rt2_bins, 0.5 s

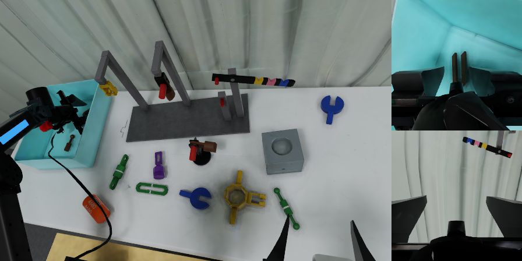R 249 -247 264, 100 3 -6, -3 100 0, 85. L 587 520 30, 64 -1 -77, -67 -50 -55, 43. Camera 165 -189 705, 45 32 -84, 20 -95 -26

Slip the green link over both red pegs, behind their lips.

0 128 128 128 128 128 128 0 127 127 183 129 129 125 120
